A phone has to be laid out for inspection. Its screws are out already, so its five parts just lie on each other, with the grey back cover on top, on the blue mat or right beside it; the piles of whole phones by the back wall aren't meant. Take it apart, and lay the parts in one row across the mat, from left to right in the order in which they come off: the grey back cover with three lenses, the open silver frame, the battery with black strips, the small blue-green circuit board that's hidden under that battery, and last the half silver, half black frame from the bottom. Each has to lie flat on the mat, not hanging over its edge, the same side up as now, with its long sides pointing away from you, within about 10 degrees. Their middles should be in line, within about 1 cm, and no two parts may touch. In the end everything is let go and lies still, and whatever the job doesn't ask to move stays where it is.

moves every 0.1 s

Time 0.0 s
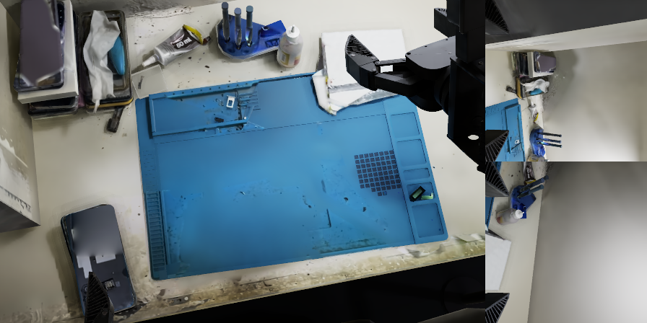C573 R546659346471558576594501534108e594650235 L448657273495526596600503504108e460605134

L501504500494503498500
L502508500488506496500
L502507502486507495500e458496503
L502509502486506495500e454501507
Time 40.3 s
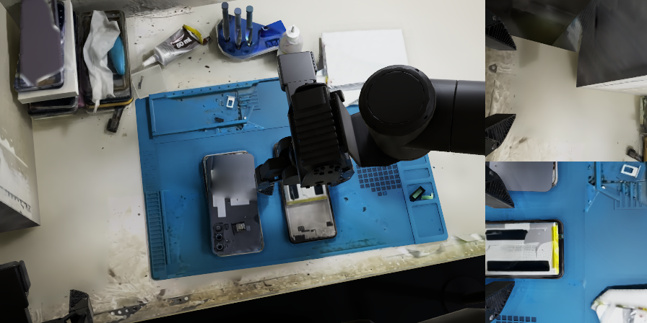C573 R525714307500600500599500515089e598615287 L434701262474586544594513530080e446636158

hold
hold
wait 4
R500500500500499501477
R500500500500499501477
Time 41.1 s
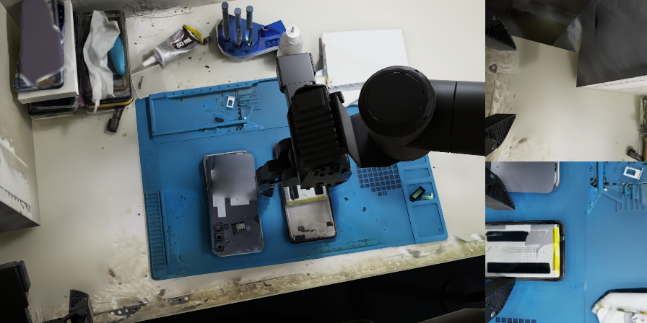C573 R524714307500600500599500516079e598615287 L434701262474586544594513530080e446636158

R502500500500500500482
R501499500500500500493
R501500500500500500495
R500500500500500500495
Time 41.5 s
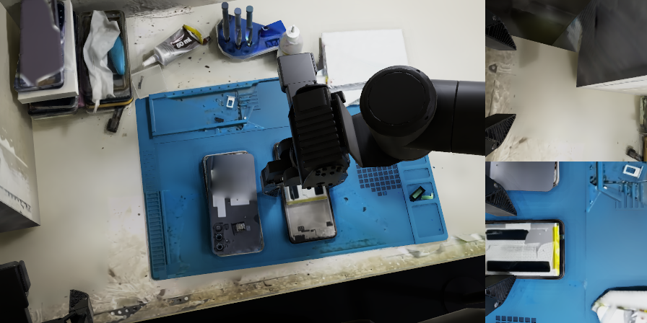C573 R525714307500600500599500516072e598615287 L434701262474586544594513530080e446636158

R500500500500500500495
R500489500500500500505
R500479500
R506475504
R514477506
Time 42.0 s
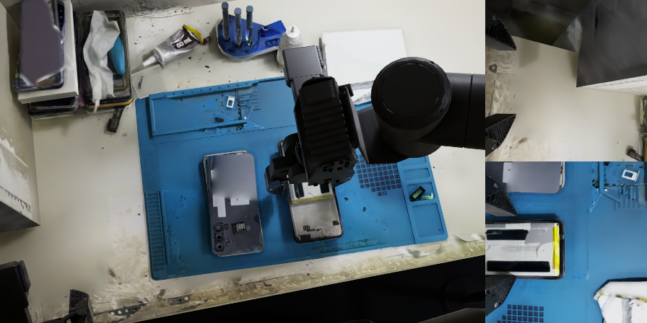C573 R527707306500600500599500516072e602612287 L434701262474586544594513530080e446636158

R524487506
R527494506
R530500505
R529502505500501500500
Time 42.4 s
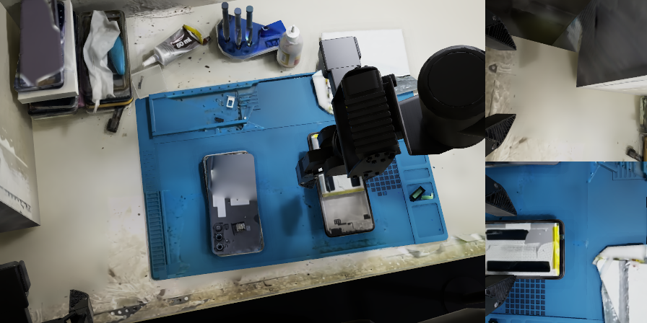C573 R538706308500600500599500516072e610608284 L434701262474586544594513530080e446636158

R518501503
R515503503
R516505503
R519506503
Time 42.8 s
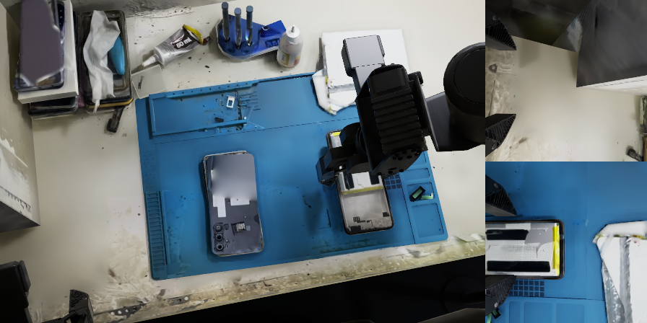C573 R545707309500600500599500515072e614607282 L434701262474586544594513530080e446636158

R512504502
R506506501
R504508501
R504509500
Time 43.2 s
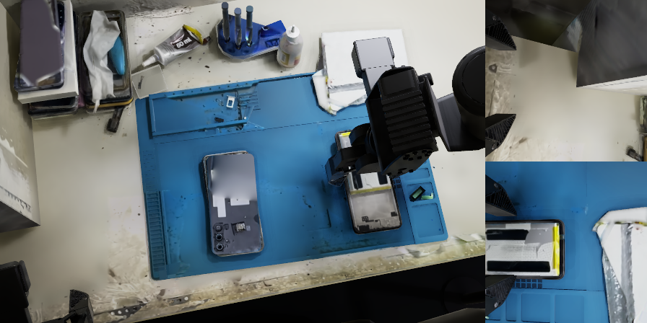C573 R548710310500600500599500515072e615607281 L434701262474586544594513530080e446636158

R503508500
R502507500
R501507499
R501507500
